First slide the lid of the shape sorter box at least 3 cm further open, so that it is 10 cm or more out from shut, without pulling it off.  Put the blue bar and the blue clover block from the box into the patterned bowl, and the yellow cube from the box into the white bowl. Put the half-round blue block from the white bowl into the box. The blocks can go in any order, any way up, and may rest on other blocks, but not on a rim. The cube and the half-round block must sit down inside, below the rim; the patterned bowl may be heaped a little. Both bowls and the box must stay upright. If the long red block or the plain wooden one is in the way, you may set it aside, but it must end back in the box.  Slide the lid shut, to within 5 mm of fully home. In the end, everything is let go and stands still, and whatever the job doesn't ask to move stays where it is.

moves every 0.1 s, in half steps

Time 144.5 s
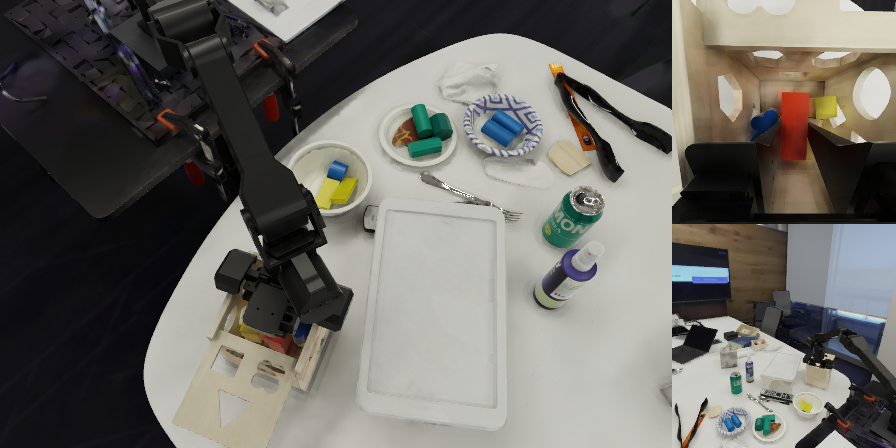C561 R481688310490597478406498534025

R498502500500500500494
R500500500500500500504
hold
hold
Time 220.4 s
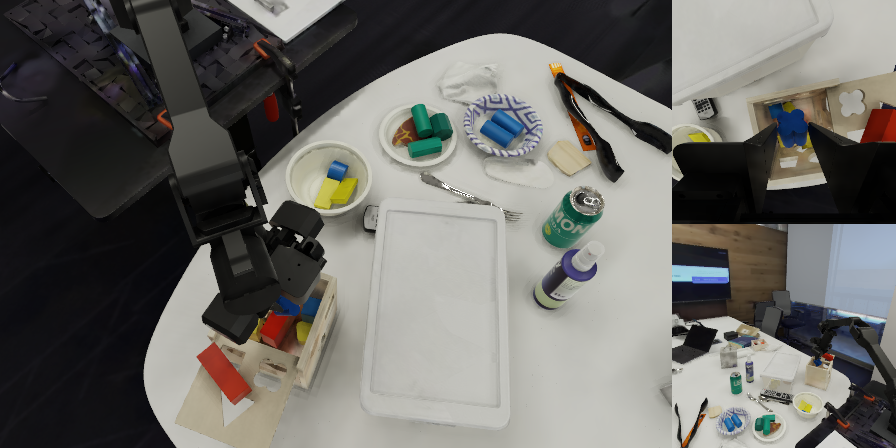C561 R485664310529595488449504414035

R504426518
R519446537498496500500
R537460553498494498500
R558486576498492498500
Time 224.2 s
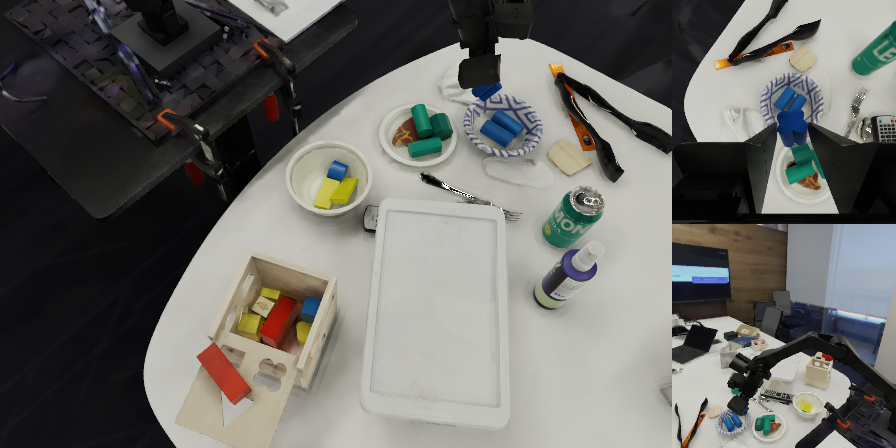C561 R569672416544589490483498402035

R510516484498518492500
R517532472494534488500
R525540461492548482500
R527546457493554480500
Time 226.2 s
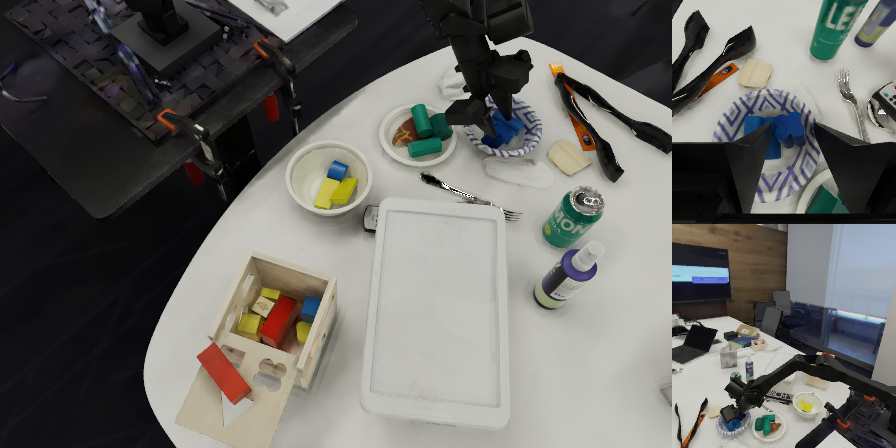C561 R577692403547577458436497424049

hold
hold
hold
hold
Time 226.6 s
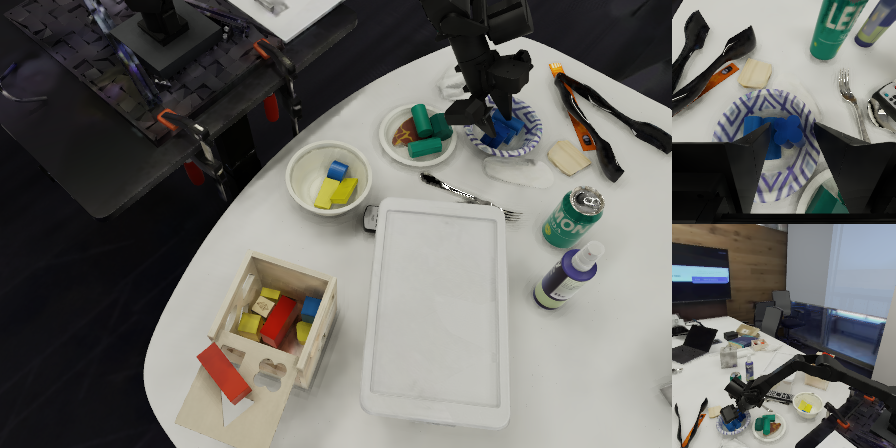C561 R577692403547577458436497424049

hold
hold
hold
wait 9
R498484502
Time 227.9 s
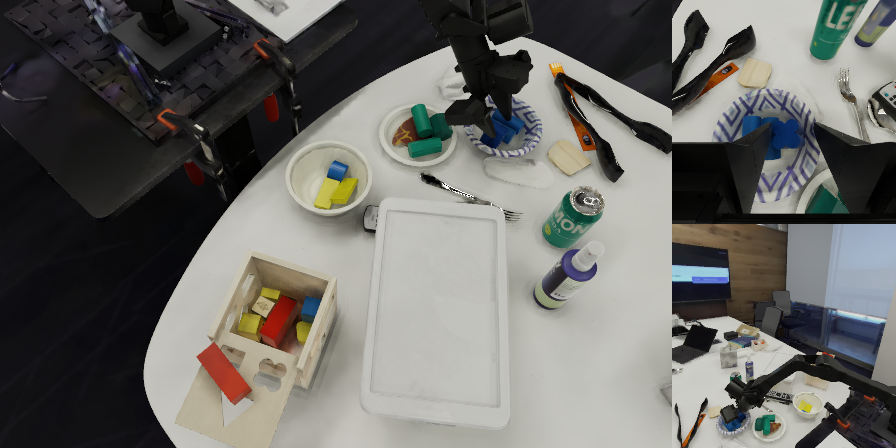C561 R576692403547577458436497424049

R492472504
R484442512500500500536
R478420513500500500536
R468394507500500500523
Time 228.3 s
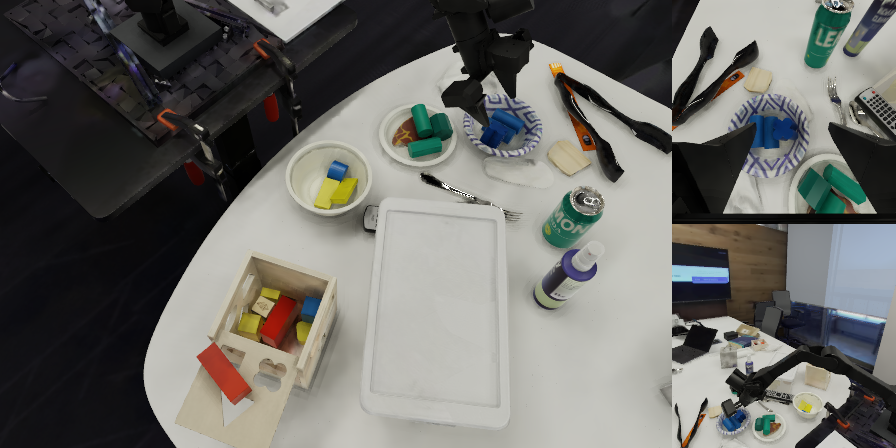C561 R574682404547578458436497424084

R458378497
R445392474504504498500
R435412456506508498500
R426446434516520498500
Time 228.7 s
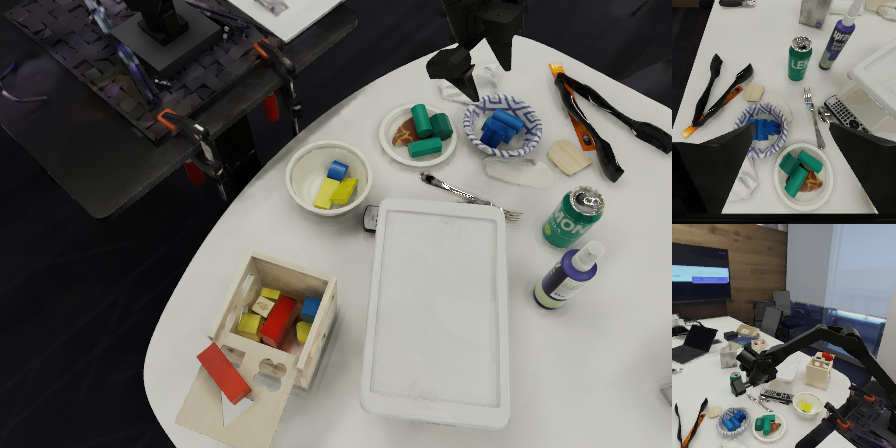C561 R562660398546578458432500427086

R424468424524532497500
R418486410528538495500
R413492400528538495500
R409496395528536495500
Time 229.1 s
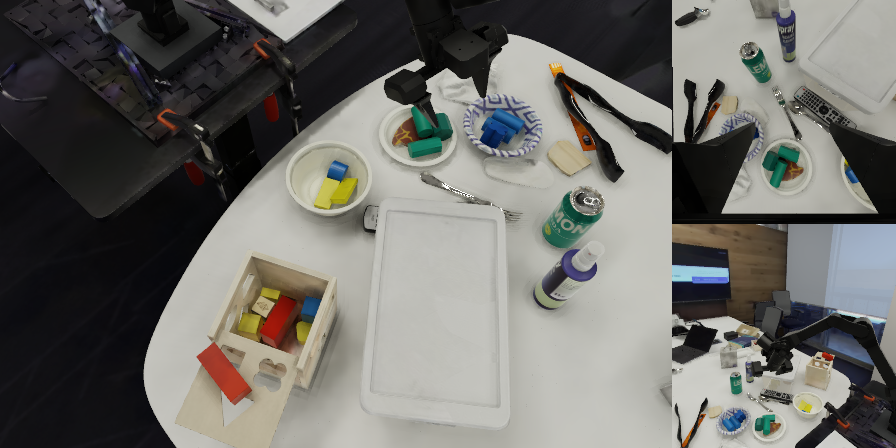C561 R546656380538585462416514448086

R409496393526536495500
R409496395526538495500
R409496395528538495500
R409494395528538495500
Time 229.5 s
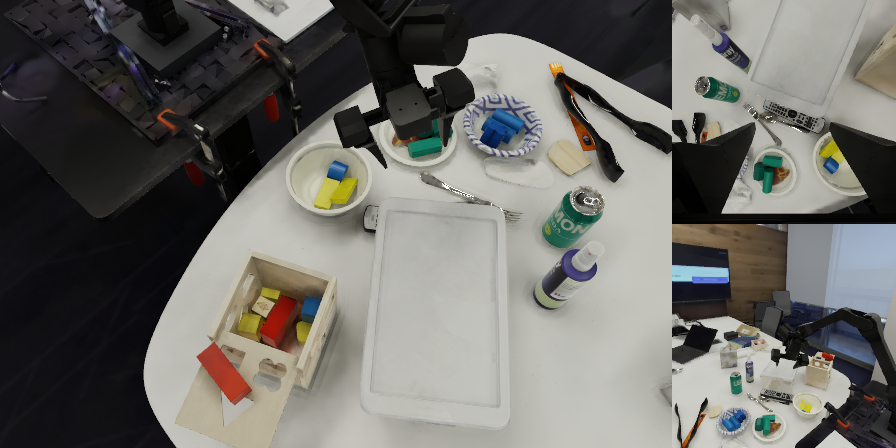C561 R527655358531590469406524477086

R411492392528538495500
R415502394528536495500
R417508394528536495500
R423518392520530497500
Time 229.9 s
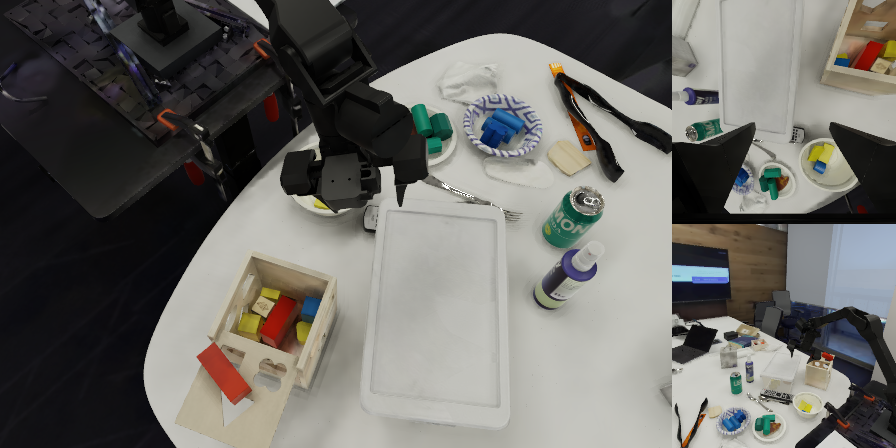C561 R510656336527594478405529507086

R429528392512522498500
R435540394510518500500
R435546392510516502500
R452536417508512502500
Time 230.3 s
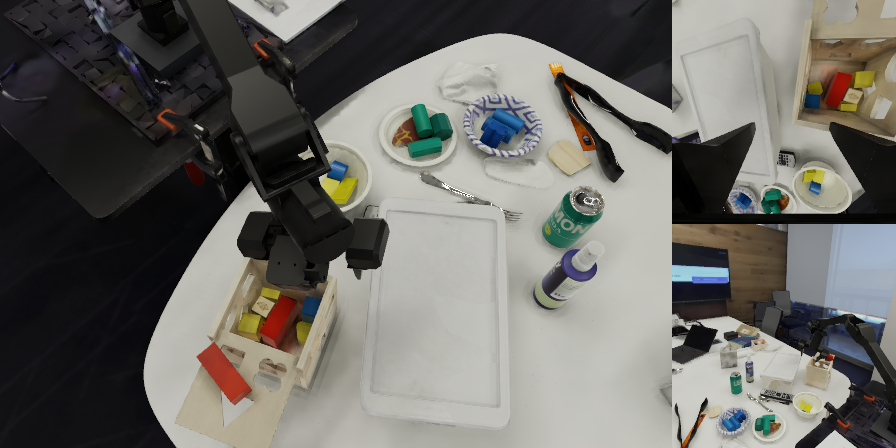C561 R498663318524595482406527521086

R464524439504510500500
R487510474
R498502492
hold
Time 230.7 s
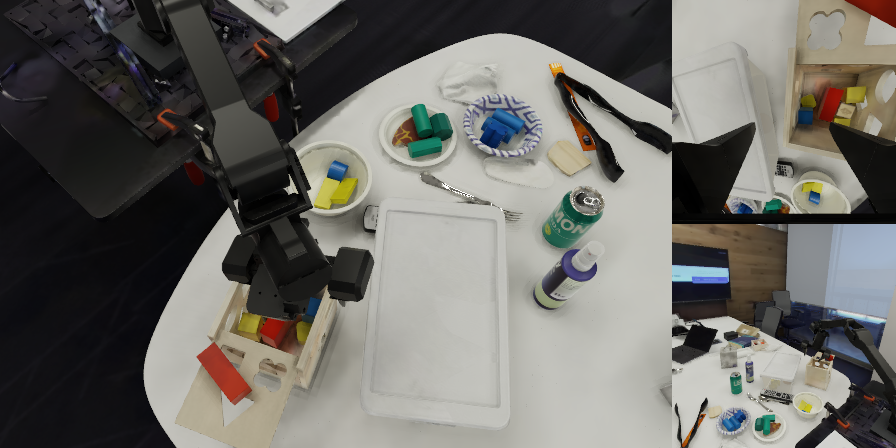C561 R494667310523596483407527525086

hold
hold
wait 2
R504514502502498500500
R504528502504498498500
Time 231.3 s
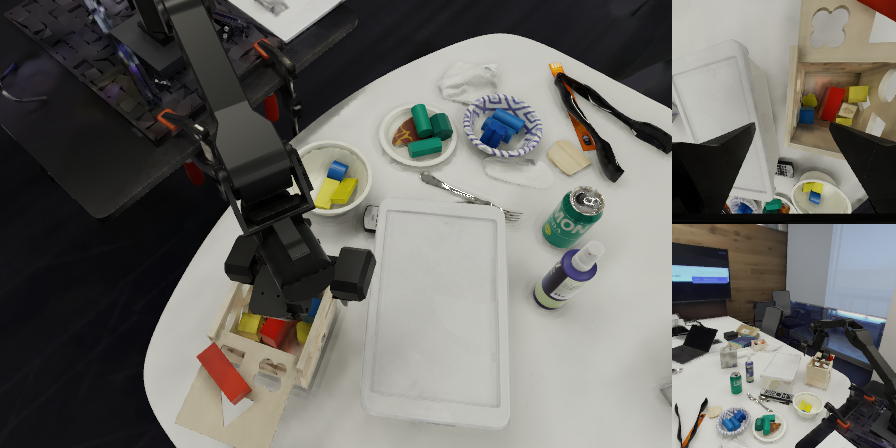C561 R494668310523596484407527525086

R508552500506498496500
R514568500506496494500
R512566500508496494500
R506558502508496492500
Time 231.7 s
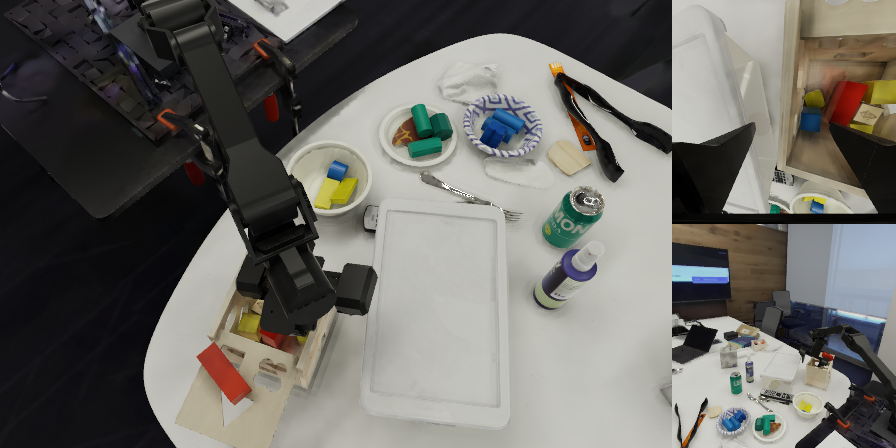C561 R496680311527596489408529525086

R508538504508498490500
R506530506508498490500
R504516504504498494500
R502504500
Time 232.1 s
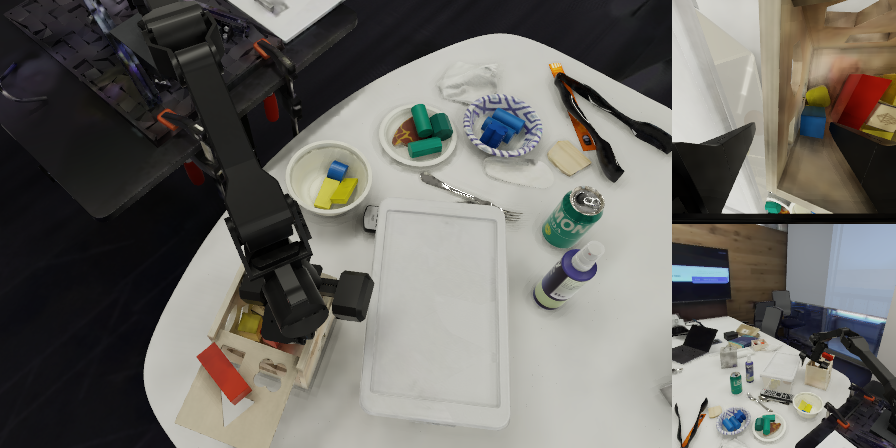C561 R497685312532594494409533526086

hold
hold
hold
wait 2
R502504502502500500500
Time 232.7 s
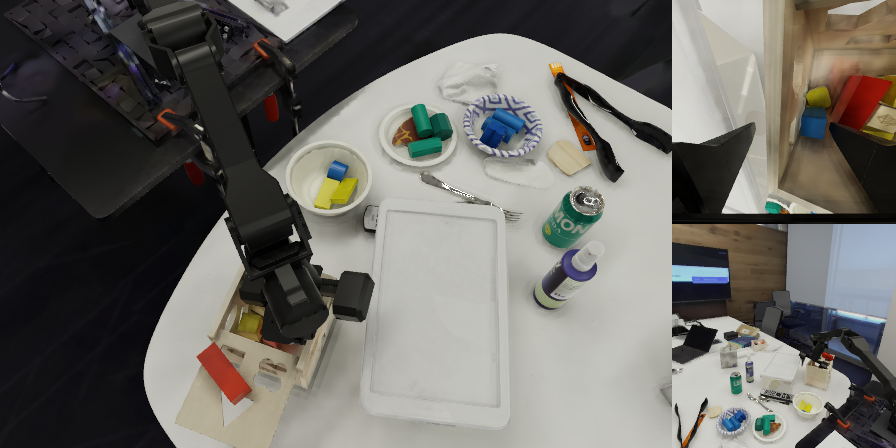C561 R497685312533594493409533525086

R504506504
R508506504
R510506500498500500500
R512502498
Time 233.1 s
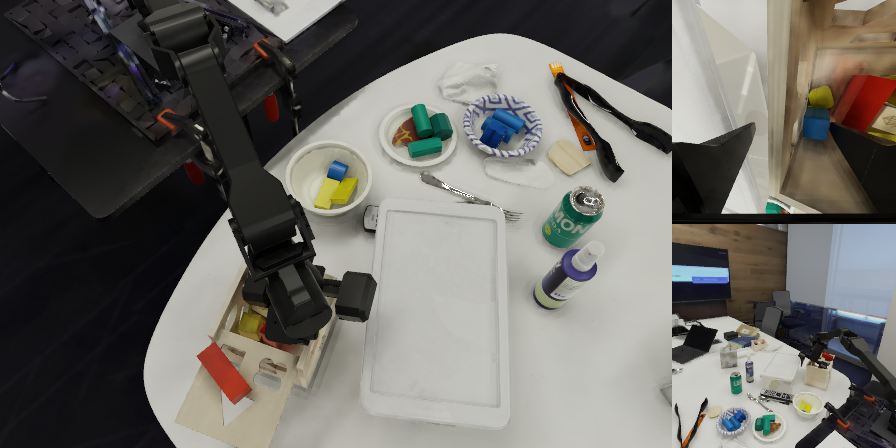C561 R498686312533594493409533525086

R514504498496500500500
R508502492492500502500
R500502488492500502500
R498502486492500502500
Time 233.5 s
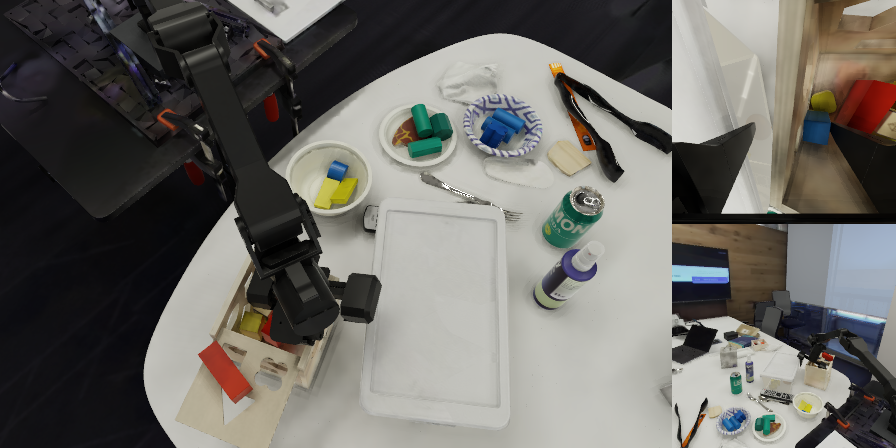C561 R499687310532594489409533524086

R500498484492500502500
R498500482492500504500
R500500484490500504500
R498500484490500502500
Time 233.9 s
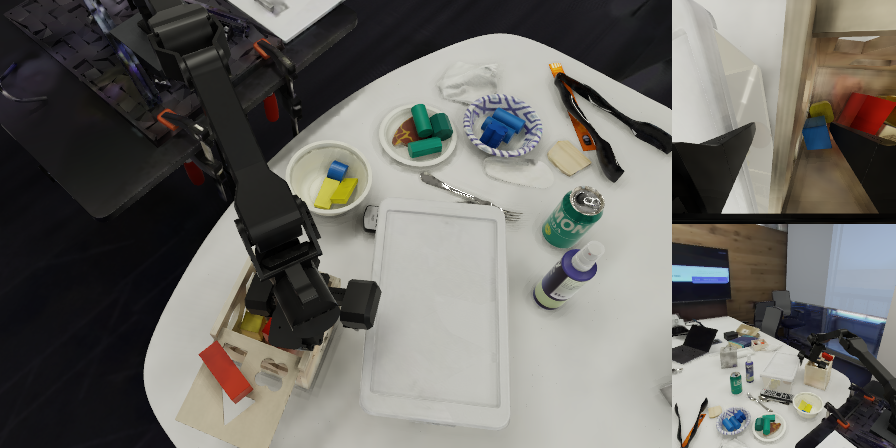C561 R499687307530594484408533522086

R500502484492500502500
R500500490
R500500496
R494500502
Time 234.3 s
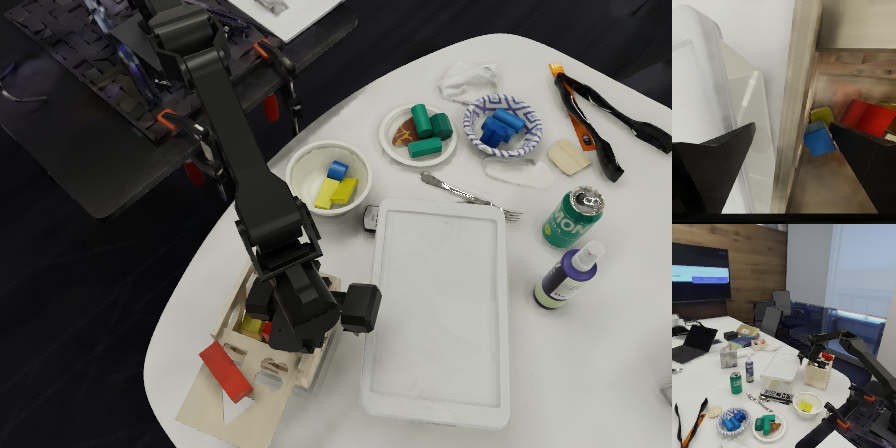C561 R499687305529594481408533521086

R486500504502500502500
R490502504
R496498500
hold
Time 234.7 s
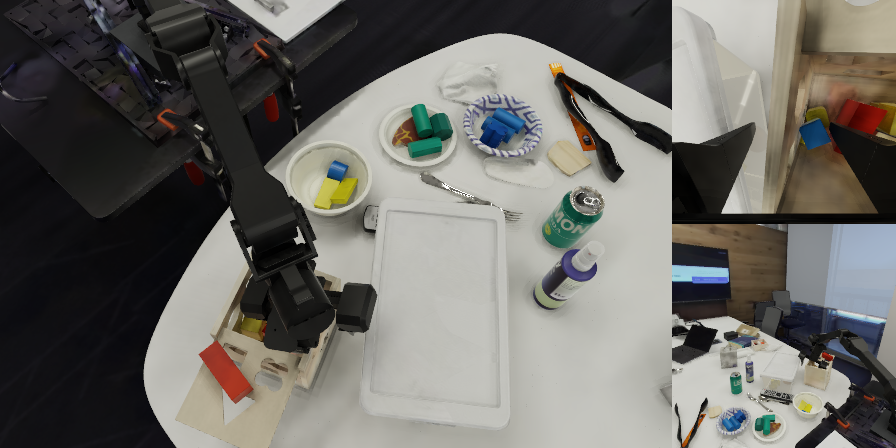C561 R497687306529594482408532521086

hold
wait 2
R496504510504504508500
R489508520508506514500
R493504524510504508500
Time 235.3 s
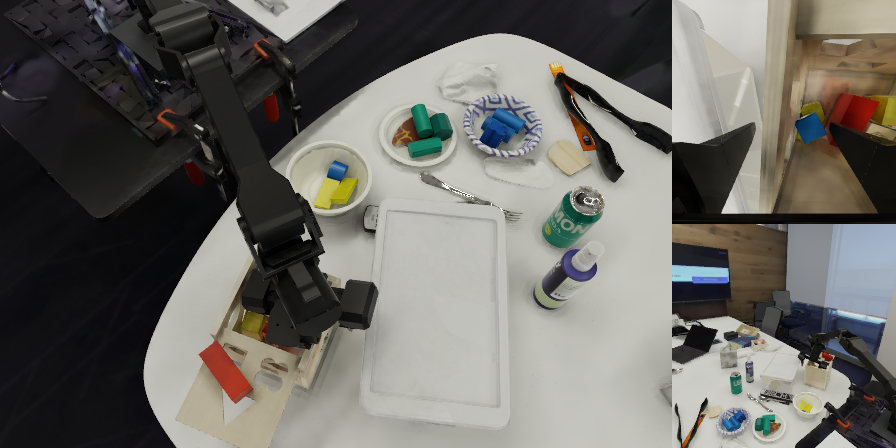C561 R496688308523596484406526524086

R503504526512502500500
R504502516508500498500
R502500506
hold
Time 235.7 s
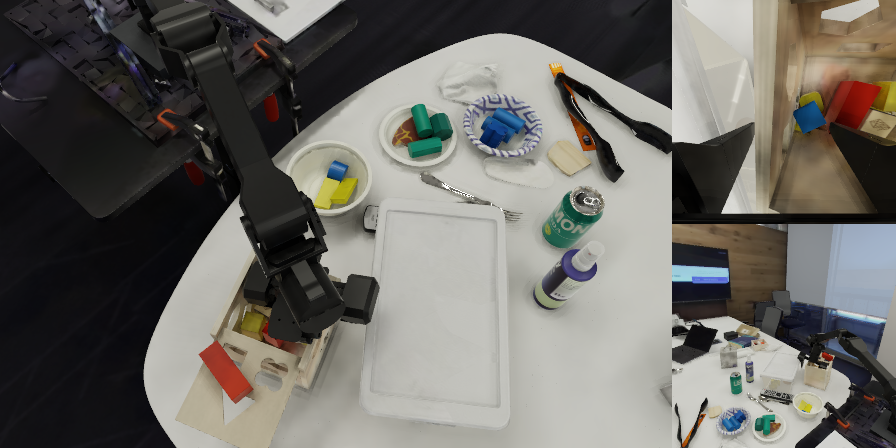C561 R497688311523597488407525525086

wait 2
R502500496498500500500
R504498492494500498500
R508498492
R510500494496500500500
R504498492494500502500
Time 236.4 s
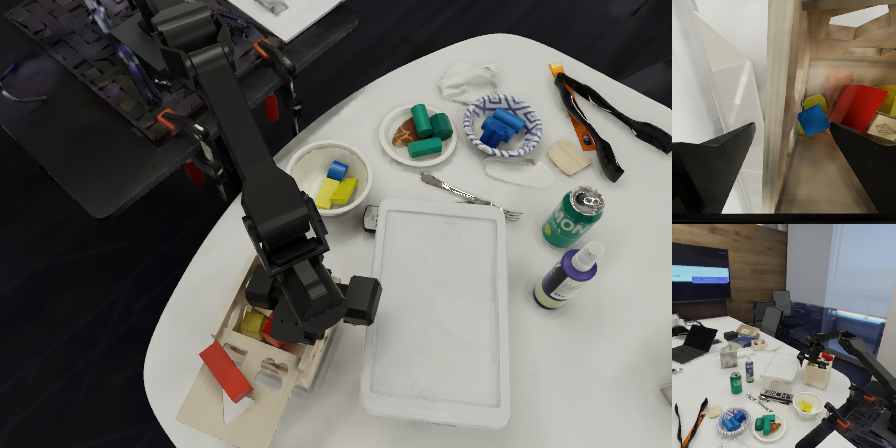C561 R498688310523596485407526524086

R498498490494500502500
R496498488494500502500
R500496486494500502500
R500494486492500502500
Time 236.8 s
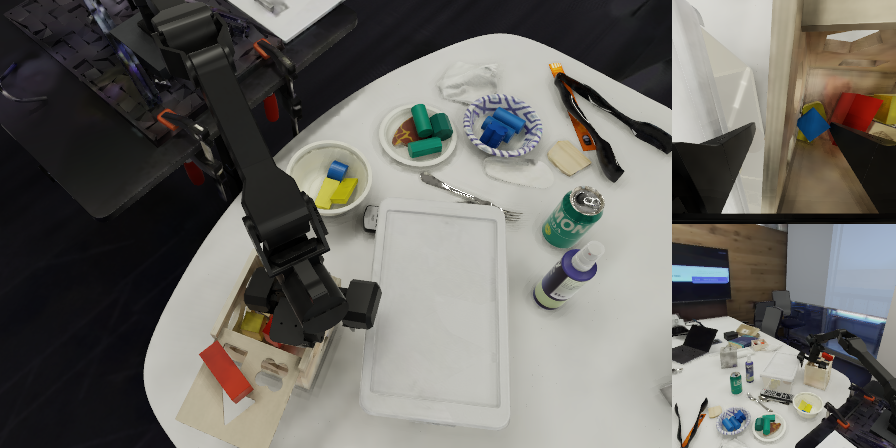C561 R497688307522596481406526523086

R502496486492500502500
R500498486492500502500
R502496486492500502500
R504498492494500502500
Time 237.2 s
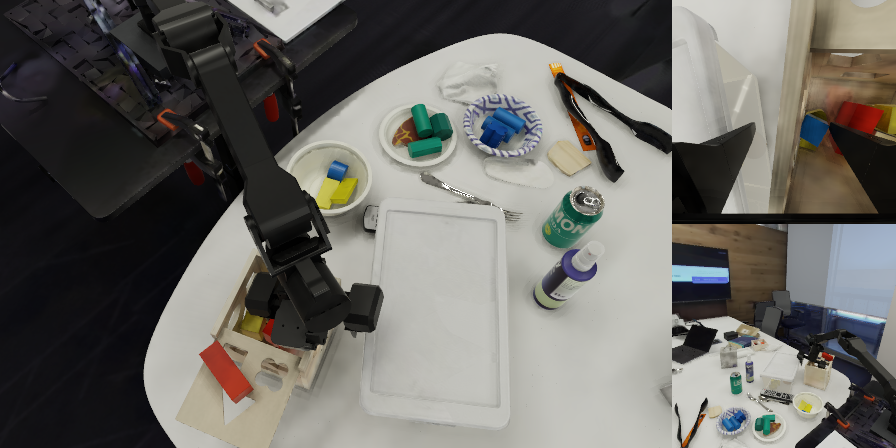C561 R498688305521595476406526522086

R506498496
hold
hold
R492500502502500500500
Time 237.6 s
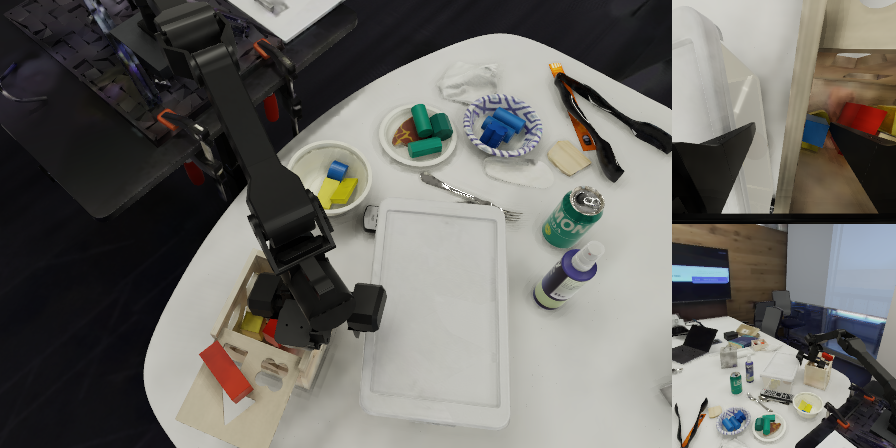C561 R498688305521595476406526521086

R484500508508500498500
R488500504506500498500
hold
hold
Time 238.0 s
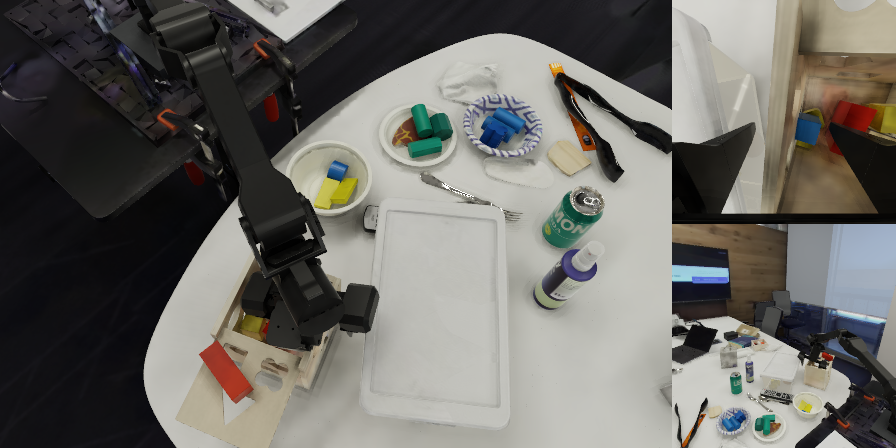C561 R496688305522595479406526522086

hold
hold
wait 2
R498492502502504498488
R494486504504508496488
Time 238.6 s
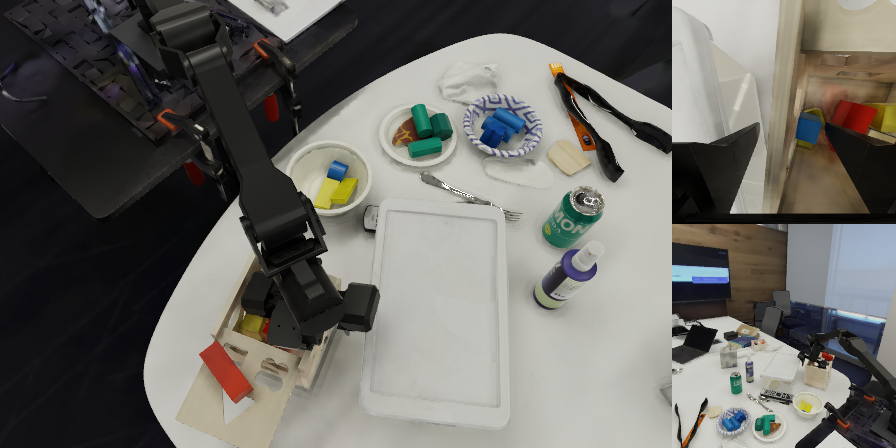C561 R496687306522595479406526523073

R504488500502506494500
R518494496498502494500
R526500499496500494500
R526500499496500492500
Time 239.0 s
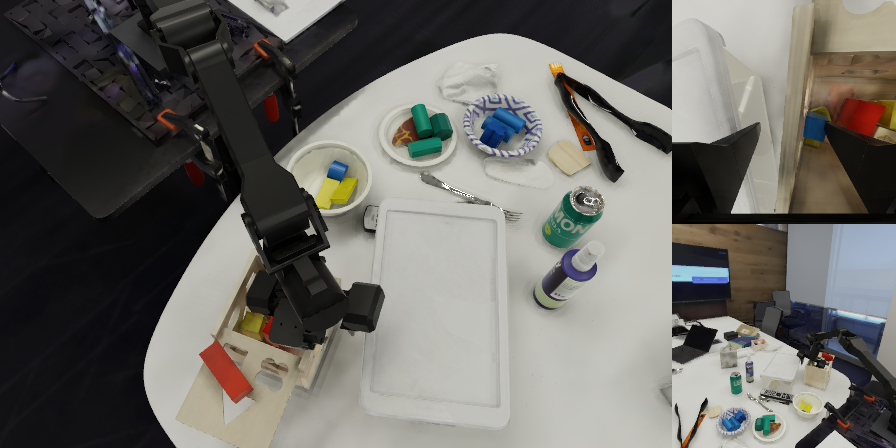C561 R499686305525594477408530525074

R514502498
R504498498
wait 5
R502506500
R502514500
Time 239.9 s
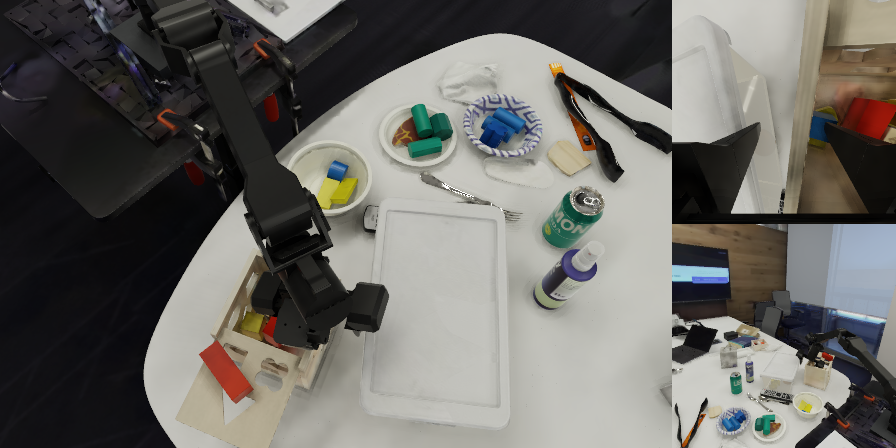C561 R501686305526594477409532525074

R500510498
R500506500
R492506504502502504500
R484508508504502508500
